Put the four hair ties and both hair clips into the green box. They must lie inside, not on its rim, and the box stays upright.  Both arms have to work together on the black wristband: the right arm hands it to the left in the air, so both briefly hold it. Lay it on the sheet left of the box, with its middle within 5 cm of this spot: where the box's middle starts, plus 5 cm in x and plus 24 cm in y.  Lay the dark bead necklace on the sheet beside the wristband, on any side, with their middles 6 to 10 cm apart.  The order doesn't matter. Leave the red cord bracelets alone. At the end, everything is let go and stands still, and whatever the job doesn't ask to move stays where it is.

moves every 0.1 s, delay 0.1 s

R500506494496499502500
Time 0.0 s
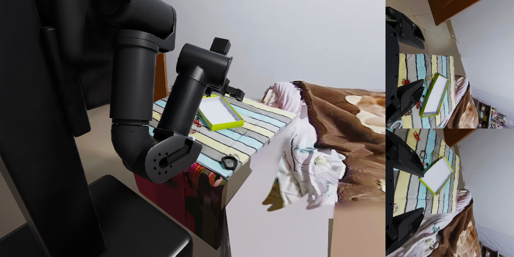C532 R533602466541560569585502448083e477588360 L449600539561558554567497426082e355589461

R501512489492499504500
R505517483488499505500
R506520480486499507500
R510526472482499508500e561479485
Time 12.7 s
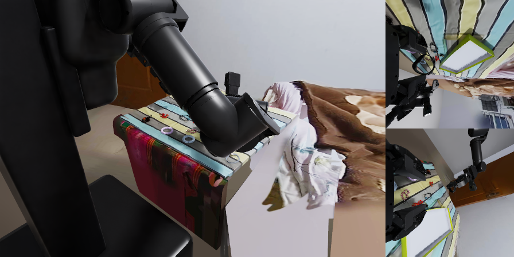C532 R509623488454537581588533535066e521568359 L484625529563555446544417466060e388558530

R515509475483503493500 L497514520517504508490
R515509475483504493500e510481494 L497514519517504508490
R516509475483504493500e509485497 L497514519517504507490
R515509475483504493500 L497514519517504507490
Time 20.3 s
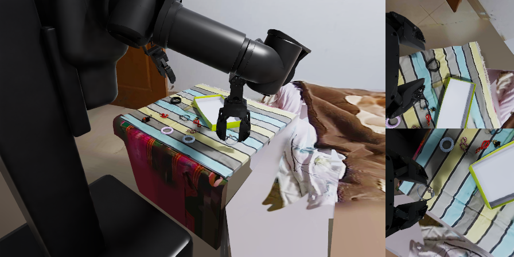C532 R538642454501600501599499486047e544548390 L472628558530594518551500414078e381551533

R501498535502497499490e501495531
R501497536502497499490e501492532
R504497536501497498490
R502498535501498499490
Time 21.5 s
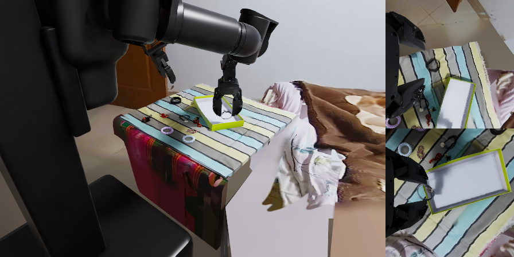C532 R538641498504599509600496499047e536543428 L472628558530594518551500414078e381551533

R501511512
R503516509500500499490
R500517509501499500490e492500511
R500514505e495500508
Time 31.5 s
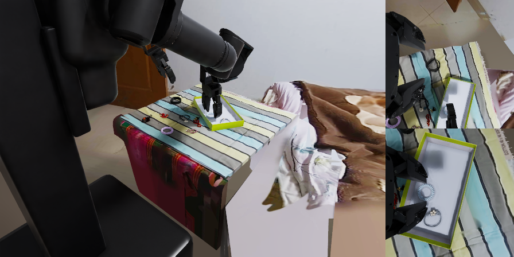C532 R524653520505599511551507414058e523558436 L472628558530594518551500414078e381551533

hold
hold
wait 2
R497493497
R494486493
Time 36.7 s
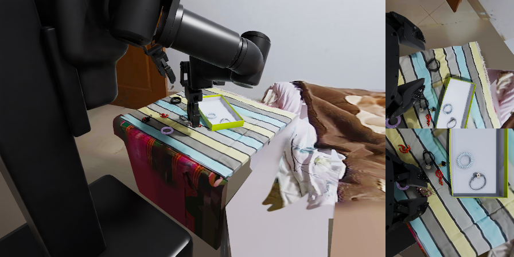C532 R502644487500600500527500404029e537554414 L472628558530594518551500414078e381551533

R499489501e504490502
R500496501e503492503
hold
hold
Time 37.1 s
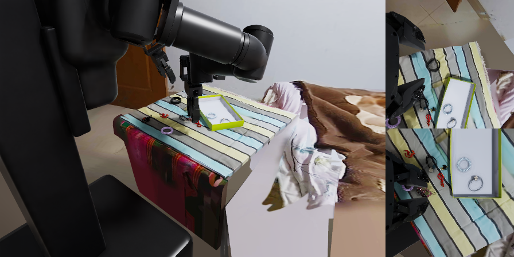C532 R502640488500600500527500404029e539551415 L472628558530594518551500414078e381551533

hold
hold
R506500506501498500490
R513499512502496499490
R522499518503494497490
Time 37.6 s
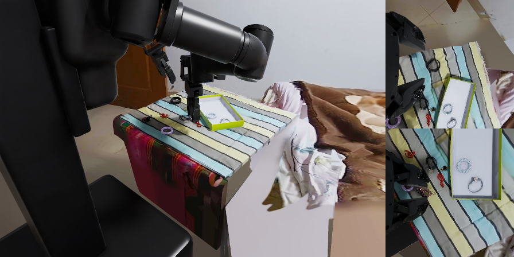C532 R503640489500600501529501404029e539550415 L472628558530594518551500414078e381551533

R525499522503493497490
R527499523503493497490
R528499523504493497490
R528500523504493497490
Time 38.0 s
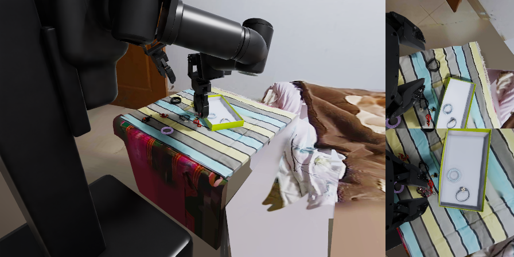C532 R512640498503600506539505408029e539547418 L472628558530594518551500414078e381551533

R527500522503493497490
R527499523503492496490
R528499523504492496490
R528501522504493497490
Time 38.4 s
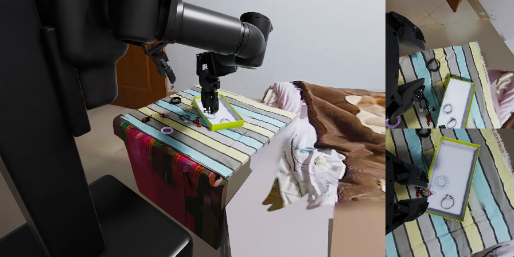C532 R521639507506599512550508414029e538545423 L472628558530594518551500414078e381551533

R528503521503493497490
R527508521503493497490
R526510520503493497490
R518508510501496497490
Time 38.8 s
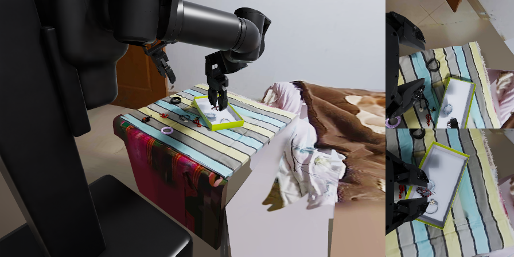C532 R531641517507598519560511421029e536543428 L472628558530594518551500414078e381551533

R514509507501498498490e493506507
R511512508501497499490e491508508
R510514507501498499490
R509510505
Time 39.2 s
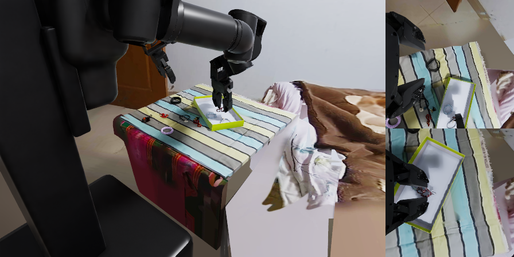C532 R536645521509597522564511424029e533545433 L472628558530594518551500414078e381551533

R507510502500499500490
R505509502
R504508500
R504507500
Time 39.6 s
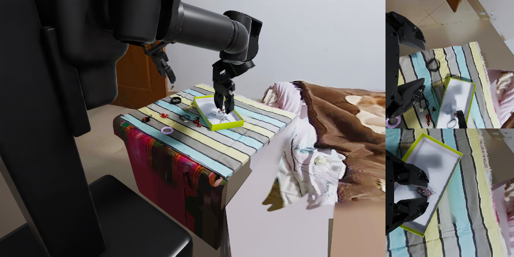C532 R538648523509597523565512425029e530546436 L472628558530594518551500414078e381551533

R503507500
R503506500
R502506499500500499515
R501506499500500499515
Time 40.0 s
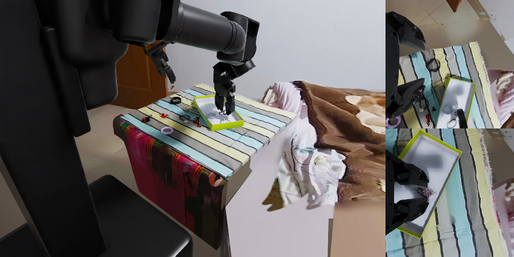C532 R539650523509597523565511425029e528547438 L472628558530594518551500414078e381551533

R499505498499500500513
R500503499499500500506
hold
hold
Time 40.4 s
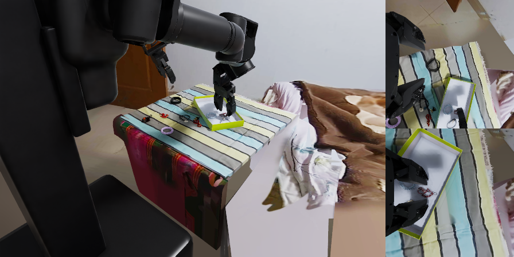C532 R539651523510597522565511425042e527547438 L472628558530594518551500414078e381551533

hold
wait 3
R496493498
R491486497
R483477498500501499485
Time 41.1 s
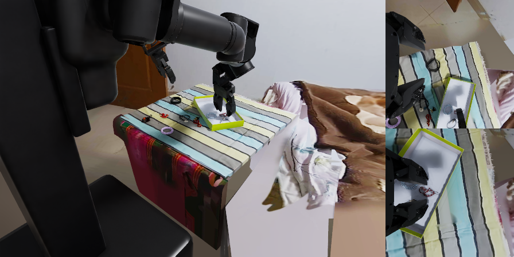C532 R538651522510597521565510425042e528547437 L472628558530594518551500414078e381551533

R476472498498501498485
R469476497497501498488
R469481497498501498495
R468489495497501497500
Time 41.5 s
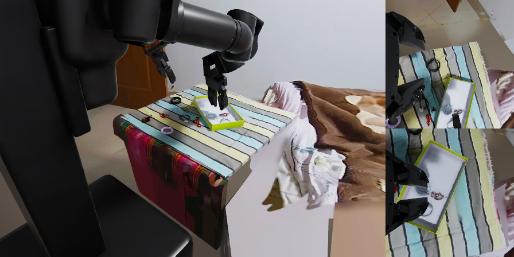C532 R529642520514598517564505423029e532545433 L472628558530594518551500414078e381551533

R468493494497502497500
R465497494497501498500e493513502
R467499493496501498500e492513504
R477500496
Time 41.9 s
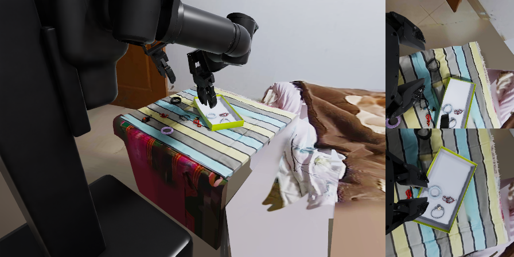C532 R518639517519597512561497421028e531547434 L472628558530594518551500414078e381551533

R482501498499501499500
R485502496498502498500
R481503496
R486503497499501499500
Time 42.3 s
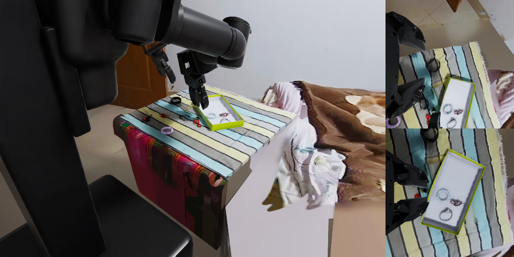C532 R510640516521597509560494420028e528550436 L472628558530594518551500414078e381551533

R493502498e498494507
R493502499499500499500e498492508
R498500499
R495502499
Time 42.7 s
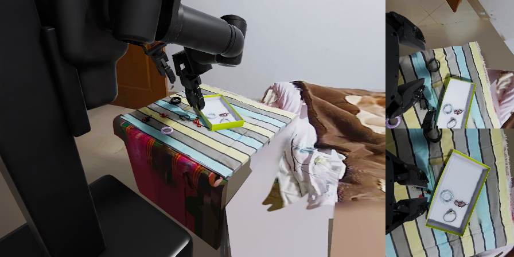C532 R506641515522597507559492420028e527549437 L472628558530594518551500414078e381551533

R495502499499500499500
R494502498
R495502499499501499500e497494507
R496502498e498493507
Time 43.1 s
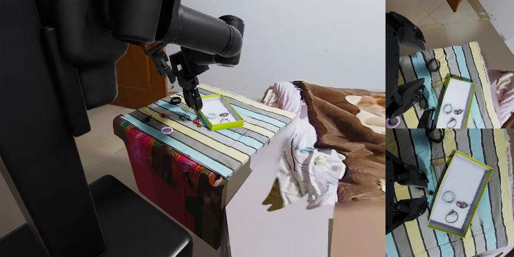C532 R504642514523597506559491420028e526549439 L472628558530594518551500414078e381551533

hold
hold
hold
hold
